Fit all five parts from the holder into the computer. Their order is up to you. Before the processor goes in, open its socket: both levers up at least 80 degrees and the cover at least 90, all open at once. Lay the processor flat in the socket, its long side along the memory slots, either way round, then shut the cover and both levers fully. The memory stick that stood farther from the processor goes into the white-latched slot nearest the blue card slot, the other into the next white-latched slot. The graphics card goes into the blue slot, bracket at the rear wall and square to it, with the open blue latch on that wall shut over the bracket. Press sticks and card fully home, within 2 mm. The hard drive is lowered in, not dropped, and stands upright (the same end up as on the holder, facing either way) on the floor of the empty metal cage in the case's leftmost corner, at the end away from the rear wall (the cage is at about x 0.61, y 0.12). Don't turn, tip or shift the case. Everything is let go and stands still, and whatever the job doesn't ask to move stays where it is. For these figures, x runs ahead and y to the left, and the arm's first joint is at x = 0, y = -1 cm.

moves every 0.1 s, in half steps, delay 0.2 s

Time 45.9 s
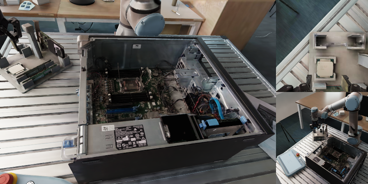C549 R402604371500600501560499580056

R501586502
R501556502
R498534501
R498518501
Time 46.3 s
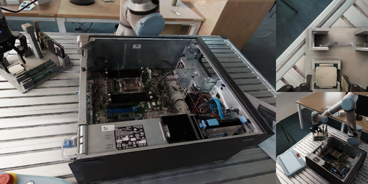C549 R402617371500600501560499580056

R498508501
hold
hold
hold
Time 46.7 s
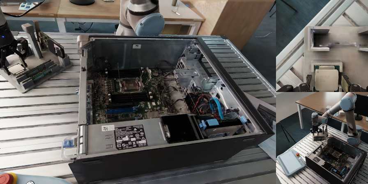C549 R402620371500600501560499580056

hold
R500500500500502500460
R500500500500502500460
R500500500500502500460
hold
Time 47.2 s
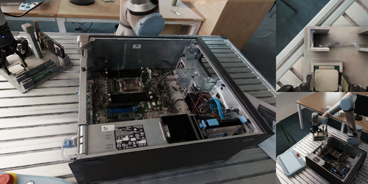C549 R402620371500600501560499580056

R500500500500500500460
R500500500500500500460
R500500500500500500460
R500500500500500500460
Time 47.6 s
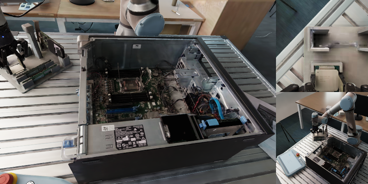C549 R402620371500600501561500579042

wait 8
R500488500
R500474500
R500442500
R499412498
R496366498
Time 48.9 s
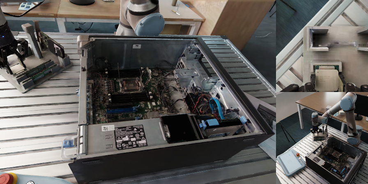C549 R402620371500600501561499579042

R496330498
R492298499500504500490
R492274499500506500490
R536282498500528500490
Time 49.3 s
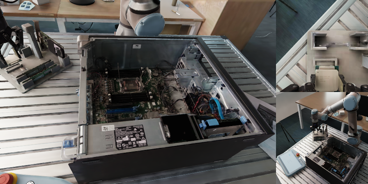C549 R402606371500600501561499579042

R581296493498550501490
R641356488498580501490
R685410484498604501490
R711454480498622501490
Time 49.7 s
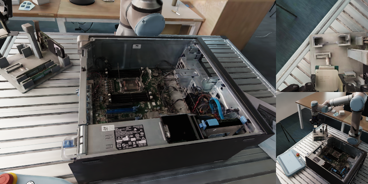C549 R405581371501600501569499573042

R725484481500632500490
R728494481500638500490
R731500481500640500490
R732500483501642502490
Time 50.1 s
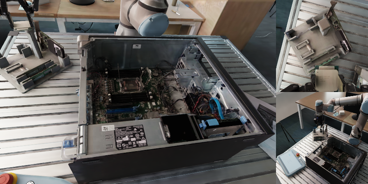C549 R428573368500600501594500533042

R735500483501644502490
R739500482501646502490
R745500482501650502490
R752494481500654500490
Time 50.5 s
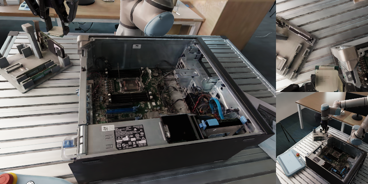C549 R454573366501600501598500479042

R762488481498660501490
R769504482498658501490
R776522482498658501490
R735582486500636500490
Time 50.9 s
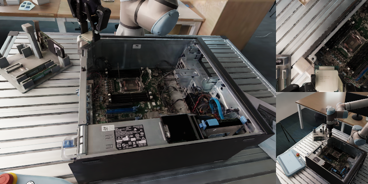C549 R477572363501600501576500435042

R693640490500616500490
R645690495500590500490
R596728501500564500490
R556724504500538500490
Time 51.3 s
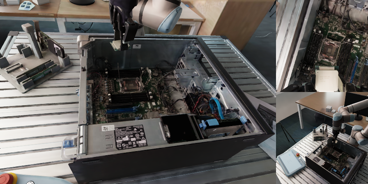C549 R497575361500600500544500410042

R529704506500520500490
R514656507500508500490
R508616506
R504574505
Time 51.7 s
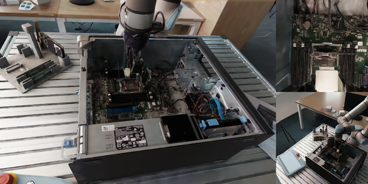C549 R508605361500600501518500402042

R503544503
R501522502
R503510500
R502504499
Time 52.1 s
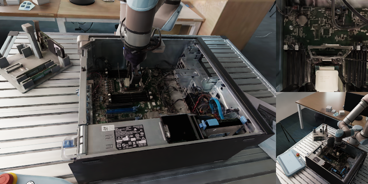C549 R509615361500600501518500402042

hold
hold
hold
hold
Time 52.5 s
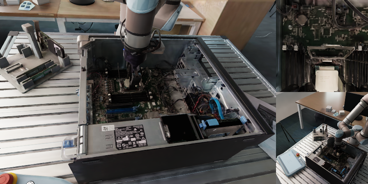C549 R509617361500600501518500402042

R500502500
R500504500
R500504500
hold
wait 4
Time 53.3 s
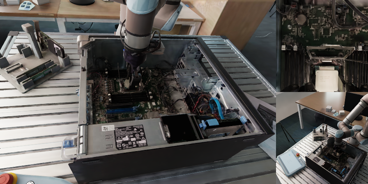C549 R509617361500600500518500402042

hold
hold
hold
hold
R500502500
hold
R500504500
R500506500
R500504500
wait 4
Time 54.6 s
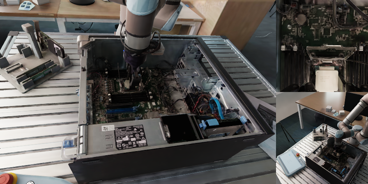C549 R509618361500600501518500402042

hold
R500500500500500500514
R500500500500500500510
R500500500500500500510
R500500500500500500510
R500500500500500500508
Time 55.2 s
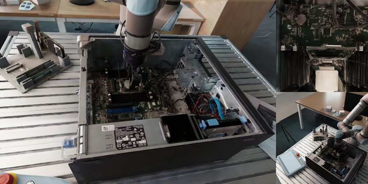C549 R509618361500600500518500402042

hold
hold
hold
hold
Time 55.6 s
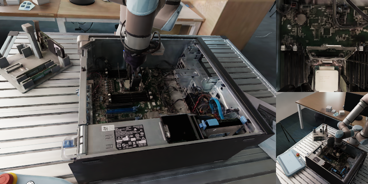C549 R509618361500600501518500402051

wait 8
R500484500
R497468500
R496416498500500500460
R492370494498500501460
R533352498498500501460
R572346503
R627384514498502501461
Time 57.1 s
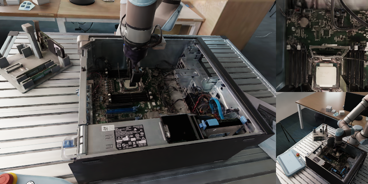C549 R509610361501600501518501402045

R667422524500502500476
R660488504500502500489
R639544482500500500489
R573568462
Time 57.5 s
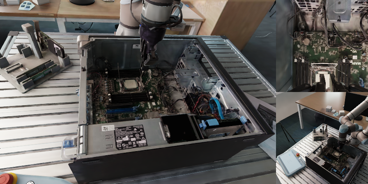C549 R521596362500600500517500402007

R517576450
R469546458
R437516470
R418498476
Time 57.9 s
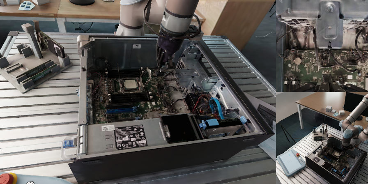C549 R532601359500600500517500402000

R409490481
R406500481
R405510482
R412530484
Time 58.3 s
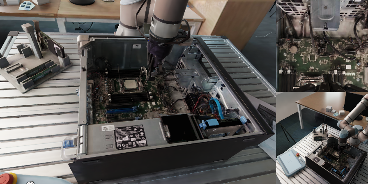C549 R524603356500600501518501402000

R417546485
R433558490
R448562492
R463558495
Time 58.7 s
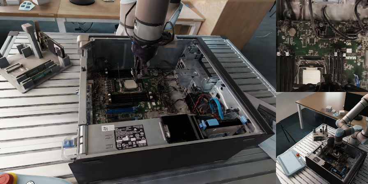C549 R513606353500600500518500402000

R475550498
R483540499
R489530499
R492520499
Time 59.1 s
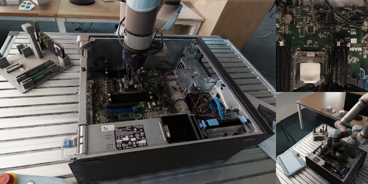C549 R508613353500600500518500402000

R494512500
R497506500
hold
hold
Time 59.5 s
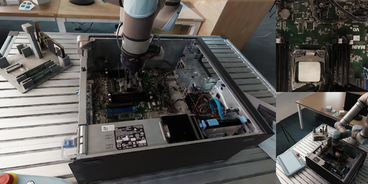C549 R507615352500600500518500402000

hold
hold
hold
R503482500
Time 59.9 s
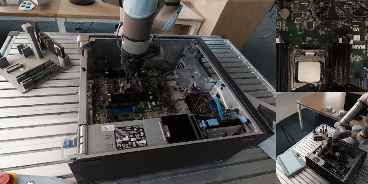C549 R507616352500600500518500402000

R504464499
R477452507510500502500
R447444512520500504500
R397448519538500507500
R355452523550500509500
R356464551550500509500
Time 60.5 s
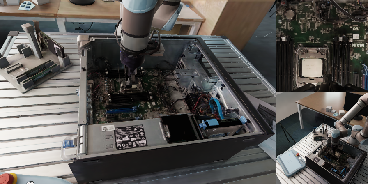C549 R506612353500600503517503402000

R368476581543500507500
R420478588529500506500
R467480587518500503500
R514474565508500501500
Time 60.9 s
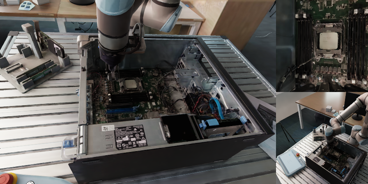C549 R489607359496597524517524404000

R548472543
R568476529
R578480519
R584494517
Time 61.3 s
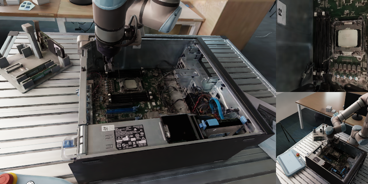C549 R487605367495596529517529406000

R585506516
R581522514
R578534514
R567548510
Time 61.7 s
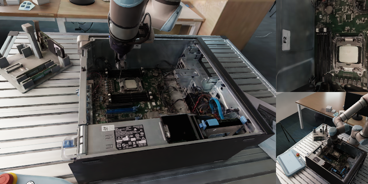C549 R496603369495595529517530406000

R559558510
R543558507
R532556506
R522546504
